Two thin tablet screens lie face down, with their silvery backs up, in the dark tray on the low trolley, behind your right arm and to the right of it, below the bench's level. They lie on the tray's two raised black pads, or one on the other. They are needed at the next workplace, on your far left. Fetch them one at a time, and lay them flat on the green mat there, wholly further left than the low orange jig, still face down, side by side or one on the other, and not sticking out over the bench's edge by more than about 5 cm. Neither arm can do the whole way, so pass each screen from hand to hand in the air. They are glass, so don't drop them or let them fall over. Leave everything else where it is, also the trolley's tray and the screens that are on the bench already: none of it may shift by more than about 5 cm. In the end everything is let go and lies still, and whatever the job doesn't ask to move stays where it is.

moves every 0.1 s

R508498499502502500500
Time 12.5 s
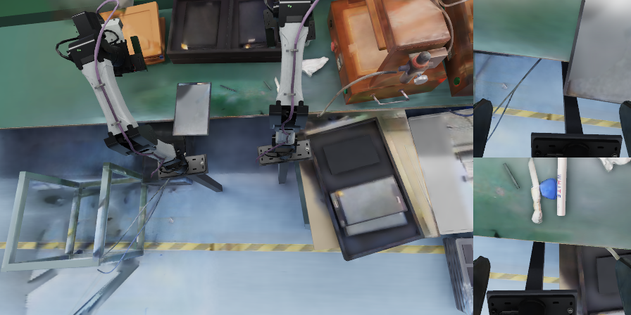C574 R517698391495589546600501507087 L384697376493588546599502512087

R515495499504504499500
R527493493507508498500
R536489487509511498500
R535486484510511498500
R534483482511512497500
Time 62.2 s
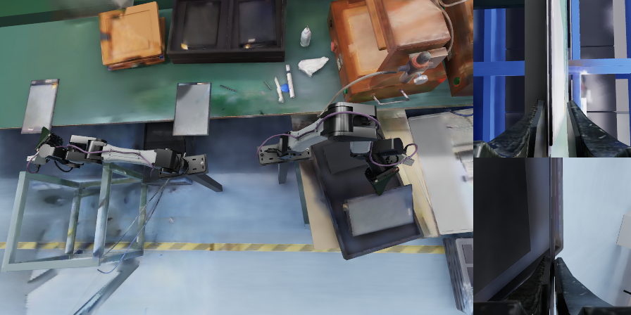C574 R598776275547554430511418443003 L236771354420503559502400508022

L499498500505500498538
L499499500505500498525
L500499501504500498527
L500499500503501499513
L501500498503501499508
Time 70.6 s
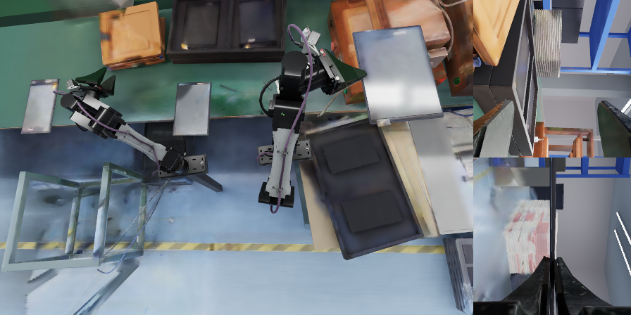C574 R557663344591508540510401496003 L336733400523503597501400502057

R482481533506479497497 L531498510497509495500
R480483536506478497497 L534497511497510495500
R477486540505476498497 L535497510497510495500
R478487538505478498497 L532498509496508495500
R474491542504476498497 L535496509496509495500
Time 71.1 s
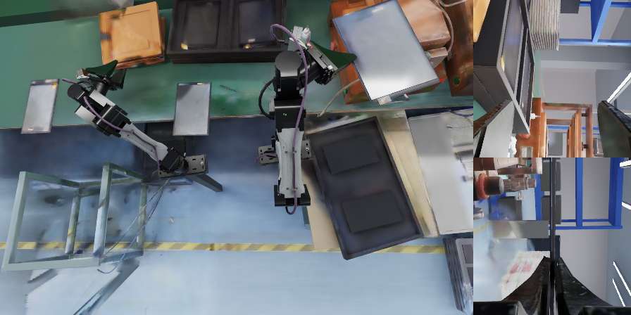C574 R551661354582505557509401495003 L348730404534502594501400502057

R470494545503475498497 L535495510496509495500
R470496543503476498497 L531497508496508495500
R467499545503476498497 L533498508496509495500
R465501546503475498497 L534498508495509495500
R464500543503476498497 L533498507495509495500
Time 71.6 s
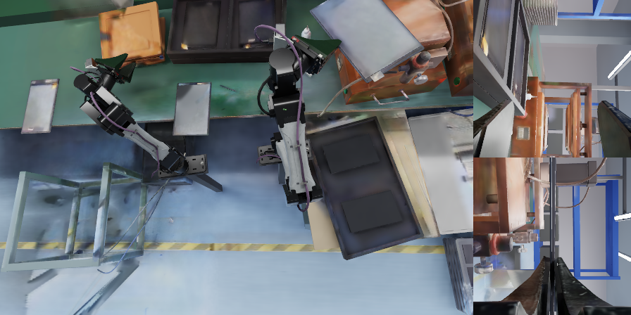C574 R543663366567504574509400497003 L361727408544502590502400502057

R461500542504475498497 L535496507495509495495
R459500542505474498497 L535497507495509495495
R458501540505475499497 L534498506495509495500
R456502538505474499497 L534498506495509495500
R453502537506474499497 L534498506494509495500
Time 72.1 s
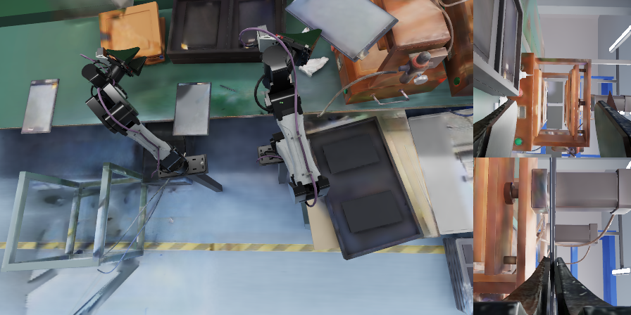C574 R532668379549505587507400501003 L374723412555502583502400501053

R453502535506474499497 L534497506494508495500
R452502533507474500497 L534496505494508495500
R451502532507474500497 L533496506495508496500
R449502530508473501497 L532496506495508496500
R448502528508473501497 L533496506494508496500
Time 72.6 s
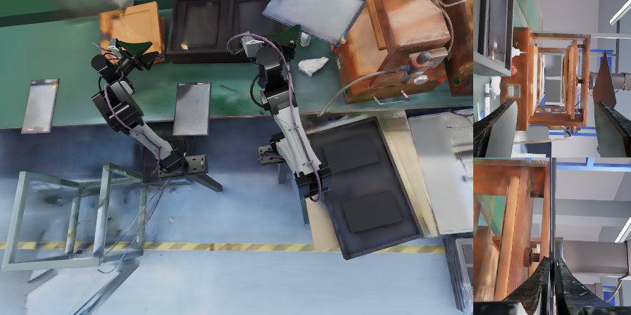C574 R517677392525507597505400506003 L390720414566502575501400502053

R447502526509473501497 L533494507494508496500
R447501523510473502497 L532492507495507497500
R446501521510473502497 L532491508496507497500
R446501519510472502497 L531489510496507498500
R447497517511473503497 L529488511497506498500
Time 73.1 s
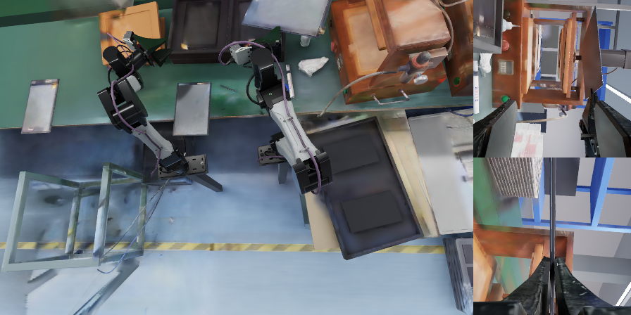C574 R503690401502510599502401510003 L404719415576502565500400504053

R447496515512472503497 L530487511497506498500
R445496514512472504497 L531488511497506498500
R446494511513472504497 L530489511497505499500
R445493510513471504497 L531488512497505499500
R445491509514471504497 L531490513497505499500
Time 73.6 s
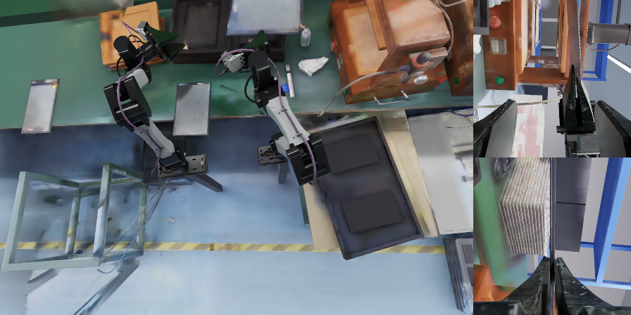C574 R489701407478512597501401513003 L418715416584502555500400503053

R449488507515473505497 L528491513497504499500
R456487506513477504497 L523493513496502499500
R463484504513480504497 L516497512495500499500
R469481504512483504497 L512500512495499499500
R473481503512485504497 L509501512495499499500
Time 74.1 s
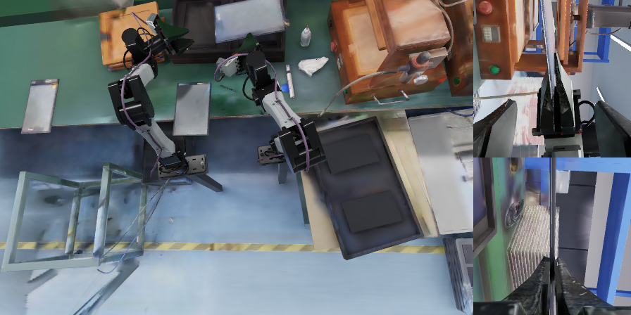C574 R479708411462512592500401513003 L427712417587501549501400501053

R476481501511487503497 L508501512495499499500
R479480500511489503497 L506502513495498499500
R482480500510490503497 L504504512495498499500
R484481500509491502497 L502505512494497499500
R485483500509492502497 L501505512494497499500
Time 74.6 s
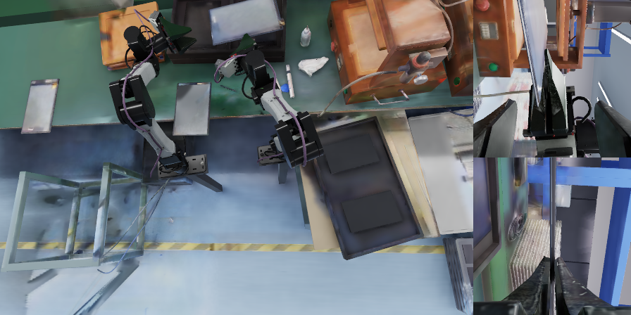C574 R476711412457513589500401514003 L430710417589501546501400500053

R486484501508492502497 L502505513494497499500
R486484501508493502497 L502505513495497499500
R487481499509493502497 L501505512495497499500
R488478499510493503497 L500506512494497499500
R488476498510493503497 L499506512494497499500
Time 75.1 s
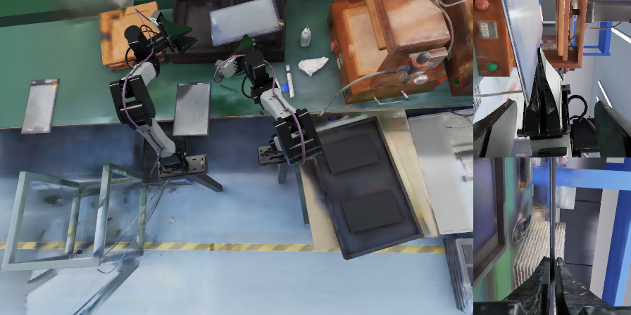C574 R475713413456514589499401515003 L431710417589501546501400500053

R488477498510493503497 L499506512495497499500
R488478498510493503497 L499507511495497499500
R489479498509494503497 L500510508495498499500
R492482499507496502497 L500509505495499499500
R495487500505497502497 L500505503497499499500
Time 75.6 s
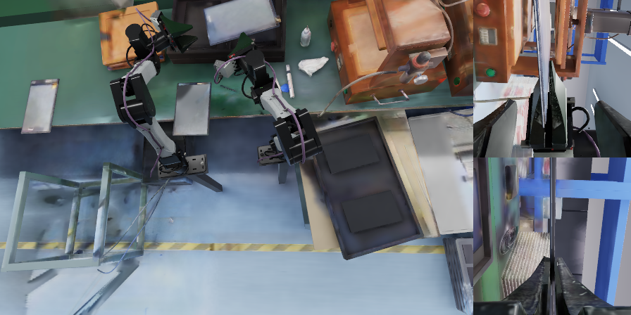C574 R473709412452509587500400510003 L431711420587502548500400504053

R498491500503499501497 L500501501
R499494500
R500497500
R501499501
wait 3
R501499501
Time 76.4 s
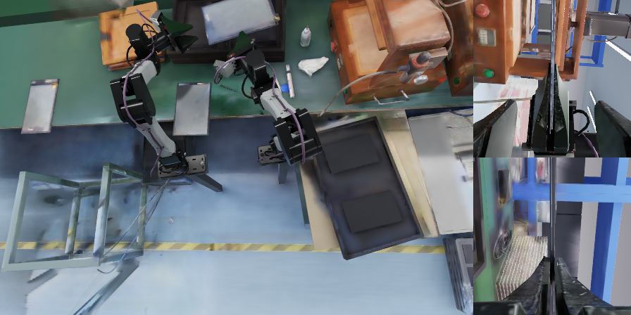C574 R472707412451506587500400507003 L431712420587502549499400506053

hold
hold
hold
hold
hold
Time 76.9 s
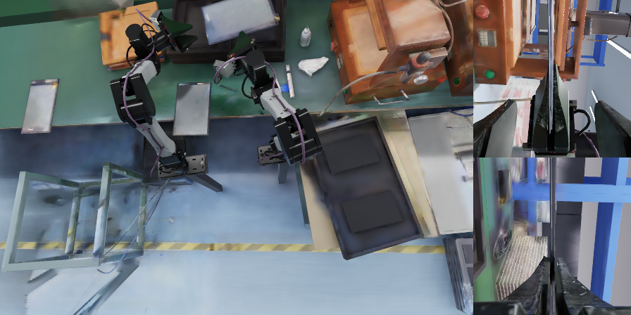C574 R472707412451506587500400507003 L431711420587502549500400504053

hold
L502501503500499500500
L504501507500497500500
L512502512499496500500
L517501516500495500500
L520500517500495500500
L518498517501495501500
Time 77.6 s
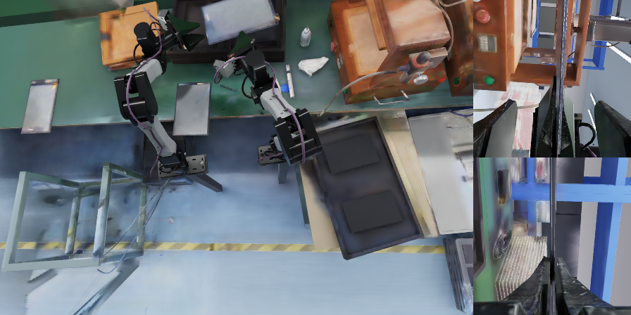C574 R472707412451506587501400507003 L438713423587503550500400506053

L513496516501495501500
L506496513501496500500
L505498511500496500500
L505500509500497500500
L507498508
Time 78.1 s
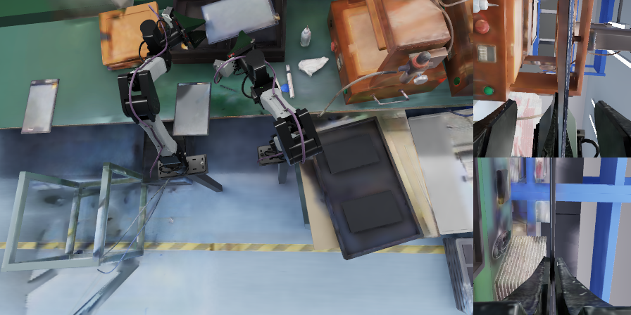C574 R472707412451506587501400507003 L442714426585503552500400506053

L508497507
L506496507
L505496506
L505496506501499500500
L503496505501499500460
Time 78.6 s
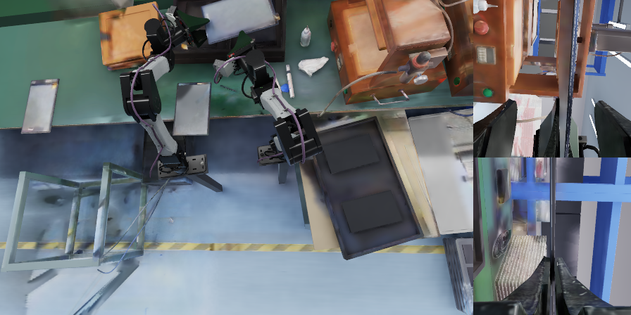C574 R472707412451506587501400507003 L445714426586503552500400506053

L501496505501499500460
L499496504501499500462
L498496504501499500485
R500497500 L498497504501499500495
R500496500 L498497504
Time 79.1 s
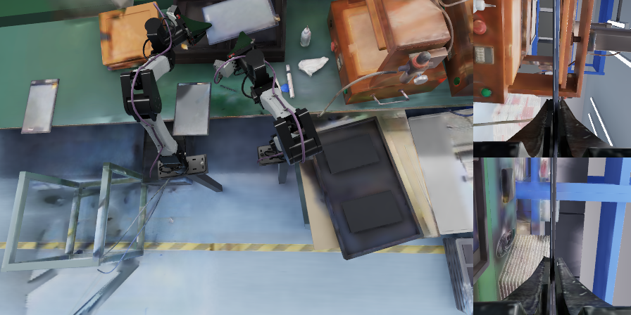C574 R473708412451507587500400509003 L446713427586502551499400506003

R500496500 L498498503
R500496499 L498498503
R499497499 L498499503
R500497499 L498499502
R500498499 L498499502
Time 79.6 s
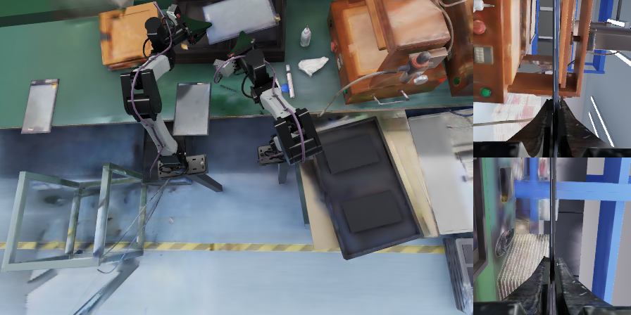C574 R473708413451507587500400508003 L446713427586502551499400505003

R499498499 L499499502
R499498499
R499498499
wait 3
R500499499501500500529
R500499499501500500529
R500500499500500500523
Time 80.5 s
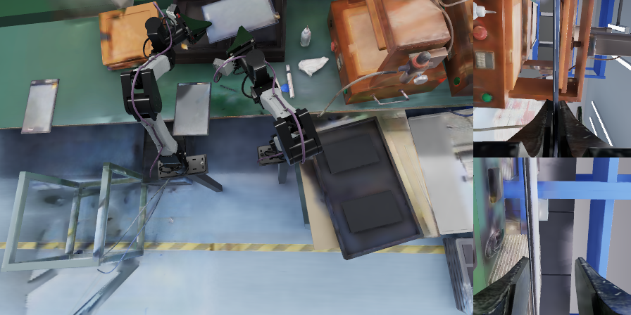C574 R473705412451503587501400504031 L445713428585502553500400505003

R500509499497500499500 L501498497
R500510499496500499500 L501498497
R500509499497500499500 L501498497
R500509499497500499500 L501498497
R500511499496500499500 L501498497
R501513498495500498500 L501498497
R504517490493501497500 L498498496
R506521483492502496500 L496497495
R509523470491502496500 L482497493502499501497
R512526462491503496500 L468497491503497501497
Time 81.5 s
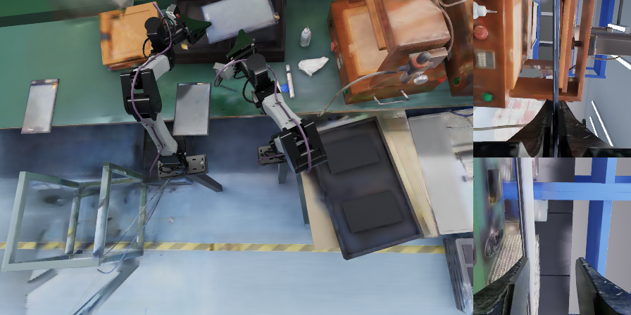C574 R473702406451502587502400503032 L444714429584503554500400505003

R512531470490503495500 L468497491503497501497
R511533476489503495500 L465496486503496500497
R509535481489503495500 L466492482504497500497
R508532477490502495500 L462490478505497501497
R507530483491502495500 L470483480507499501497
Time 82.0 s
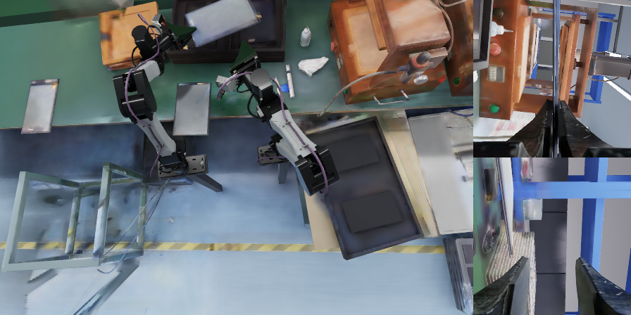C574 R476700394450499586503400501032 L427719429578505563499401510003

R506527488492502496500 L469480479509498502497
R504528493492502496500 L470482477509499502497
R502527492492501496500 L465485474508498502497
R502526495493502496500 L471486478508499502497
R503526498493502496500 L471486478508498502497
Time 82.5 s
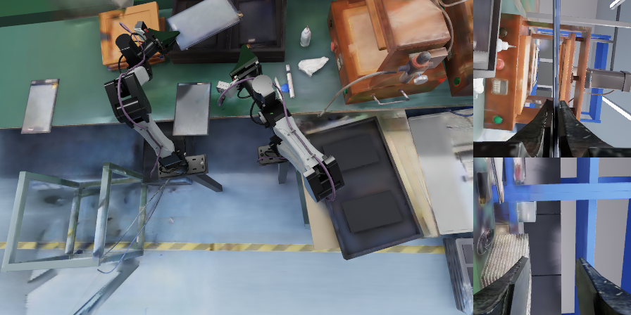C574 R476698389449496586504400498032 L412719426571505570498400508003

R503529502492503496500 L472486477508498502497
R503530503491503495500 L467487474507497502497
R503530503491502495500 L473486477507498502497
R502529503491502495500 L473486477507498503497
R502524502493502496500 L474486476507498503497
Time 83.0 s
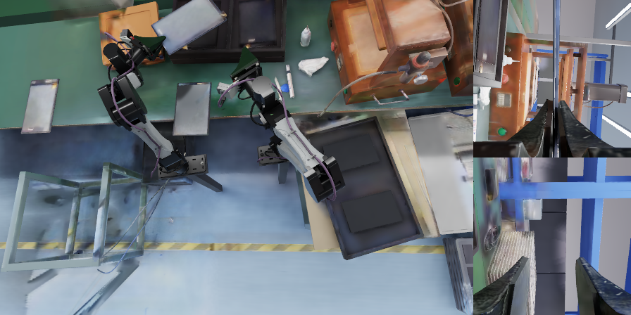C574 R476702389450501586502400502032 L398720423565503576498400506003

R502516502495502498500 L468488474506497503497
R501508501 L475488477506498503497
R500503501 L475488477505498503497
L475489476505498502497
L469491474505496502497
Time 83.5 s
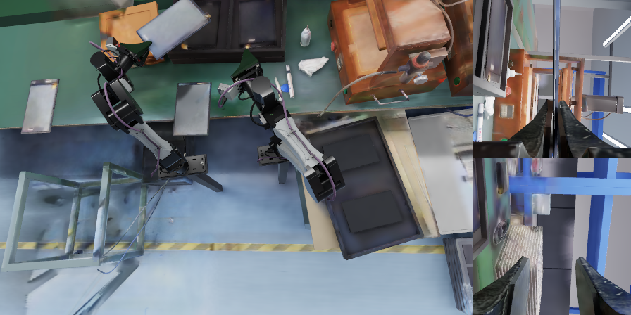C574 R477705390451504587500400505032 L385720419558503581498400505003

L475491477504497502497
L476492478503497501497
L476494477502497501497
L470495475502496500497
L475495479502496500497
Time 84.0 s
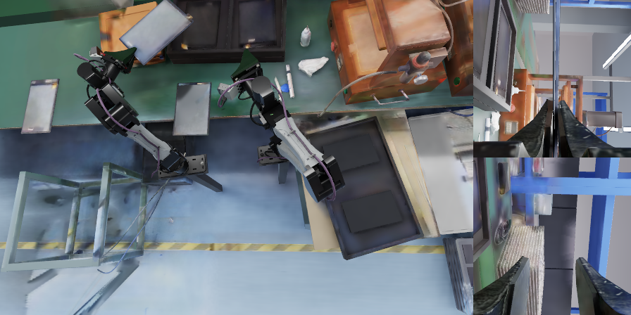C574 R477705390451505587501400506032 L368719413547501588500400502003

L475496479502496500497
L475498480501496499497
L468499478500495498497
L472500481500496497497
L471501482500496497497
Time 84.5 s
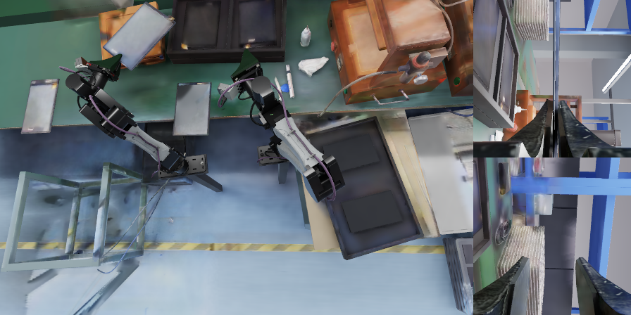C574 R477705390451505587501400506032 L355719407537500593500400500003

L471501483500496497497
L465500481500494498497
L470498483501495498497
L470499483501495498497
L469500483500495498497
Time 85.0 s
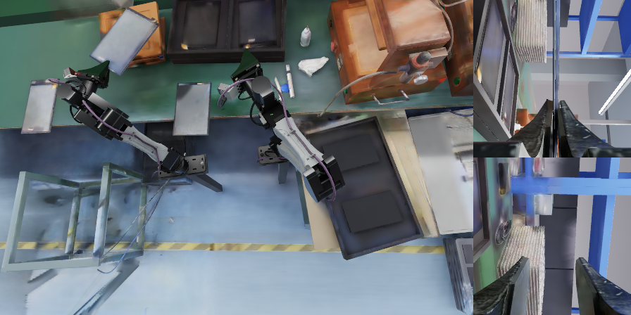C574 R477705390451505587501400506032 L342720402528499596499400500003

L464500480500494498497
L470499483500495498497
L470502482500494497497
L470504482500494496497
L464504479500493496497
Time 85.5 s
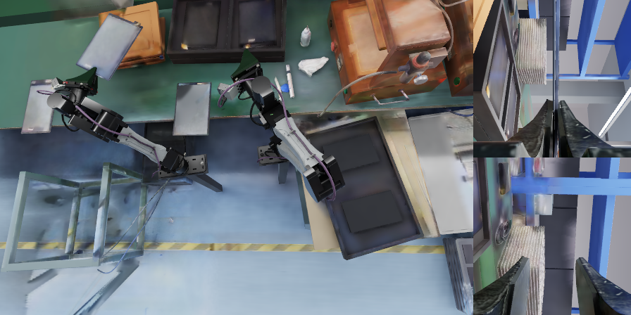C574 R477705390451505587501400506032 L328720395517499599499400499003

L470502482500494497497
L470502481501494498497
L469503481501494497497
L463505479501492497497
L470505481500493497497
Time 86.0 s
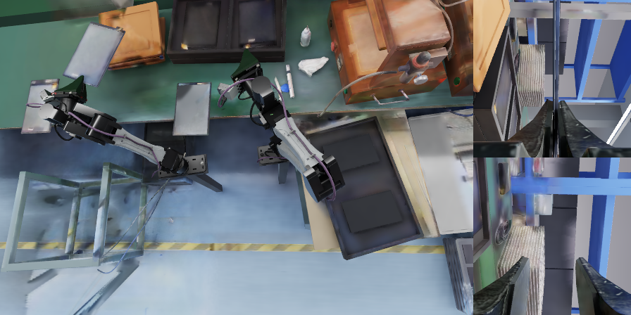C574 R477705390451504587501400506032 L314722388506498600498400498003

L471505480500493498497
L469506480501493499497
L462510478500491498497
L469511480500492497497
L469512479500492498497
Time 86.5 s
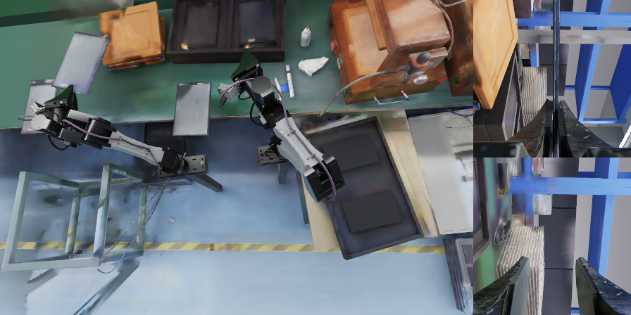C574 R477705390451504587501400505032 L302725381496498600499400498003

L468514479500491499497
L463517477500490499497
L470516480500491499497
L470518479500491500497
L470520479499491501497
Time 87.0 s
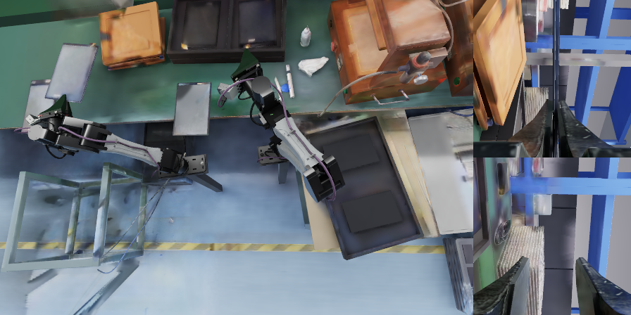C574 R477705390451504587501400505032 L291730374487498599498400498003

L467524477499491502497
L473521480499492501497
L474525479499492501497
L476528479498492501497
L474533477498492502497
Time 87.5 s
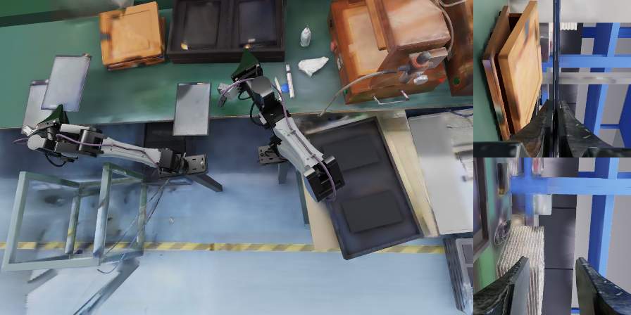C574 R477705390451504587501400505032 L281739367479499598502400500003

L479528480498493501497
L481528481498493500497
L485525483498494500497
L487523486498496500497
L488523486498496499497
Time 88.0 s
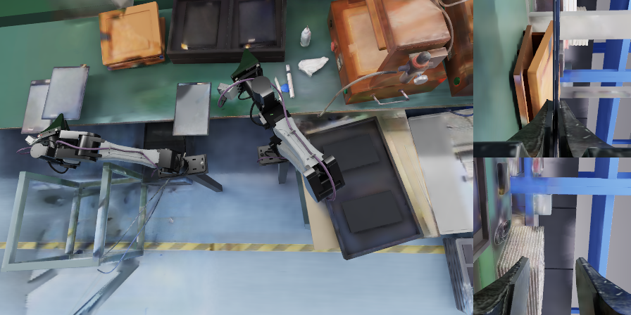C574 R477705390451504587501400505032 L275748361473501596504400502003

L490522487499496499497
L492518488499497498497
L493515490499497498497
L494513491
L495512491
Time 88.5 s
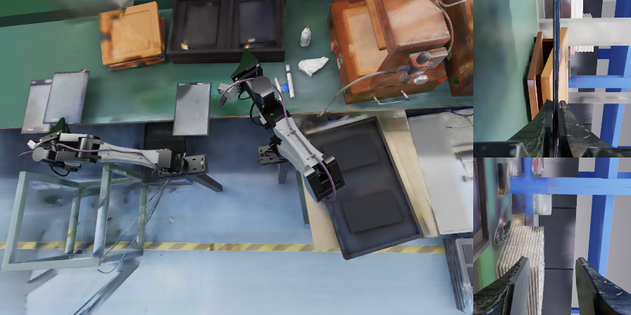C574 R477705390451504587501400505032 L273753359470502596504400504003

L495514491500498497497
L496516490500498497497
L496513491500498497497
L497510492500498498497
L498506494
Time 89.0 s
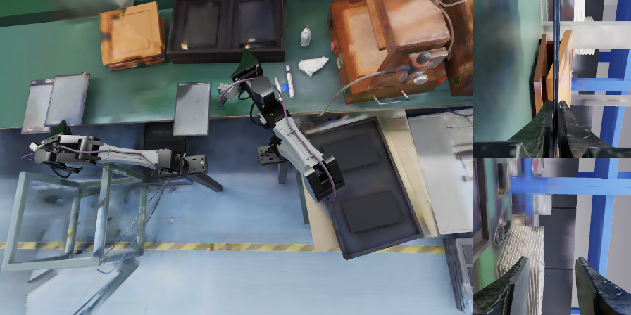C574 R477705390451504587501400505032 L272756358469503595503400504003

L498505495
L498505495
L498505495
L498504495
L499503496
L500501498
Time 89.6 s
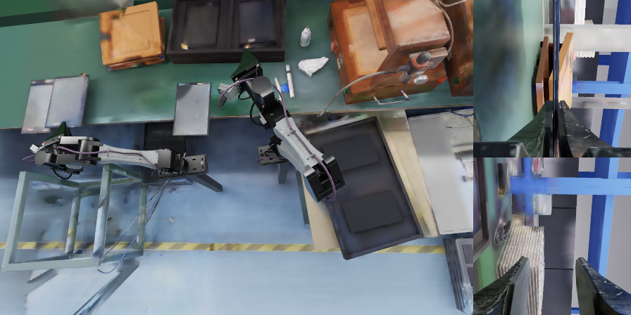C574 R477705390451504587501400505032 L271757356468503595502400504003

hold
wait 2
L501502501
L500504501500501501497
L500511501
L500517501
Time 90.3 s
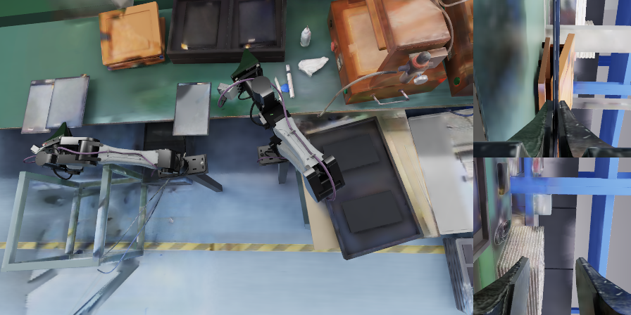C574 R477705390451504587501400505032 L271759356468504595501400504003

L501521500
L501521500
L501517500
L500513500500500503497
L500508500500500504497
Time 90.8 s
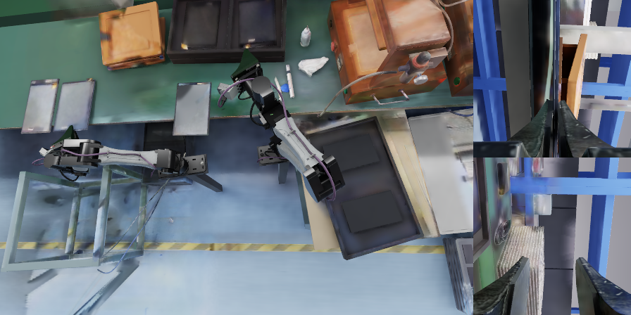C574 R477705390451504587501400505032 L272769356468504595499400504003

L500505500500500504497
L500505500500500503497
L500506500
L500506500
L501506500
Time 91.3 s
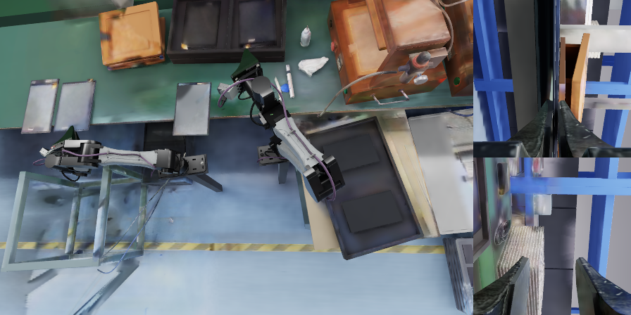C574 R477705390451504587501400505032 L271769356468503595501400504003

L501506500500500501515
L501506500500500501515
L501506500500500501537
L501505500500500500525
L502505500500500500539
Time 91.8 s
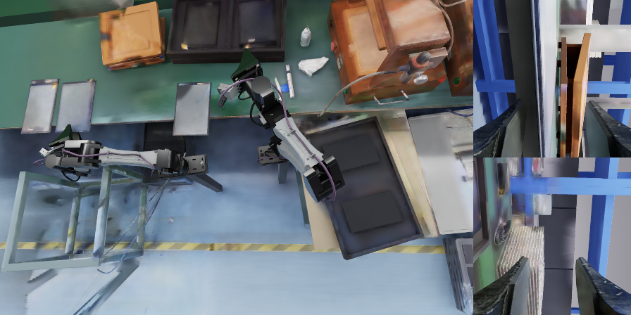C574 R477705390451504587501400505032 L271770356468503595503400504045

L502507500500501499525
L503507498500501498515
L503507496
L505505492
L505505487500502498500
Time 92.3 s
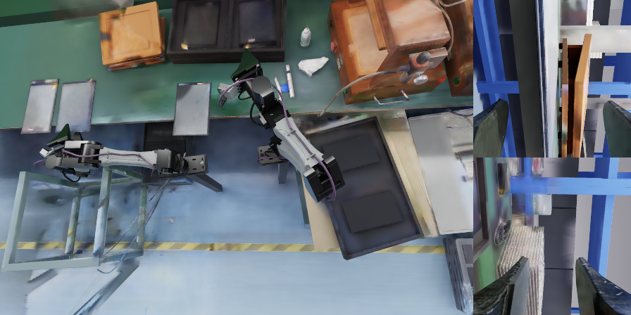C574 R477705390451504587501400505032 L271770355467503594503400504065

L506506479500503498500
L508506473500504498500
L510501468500504498500
L512497468500504497500
L512497478500504497500
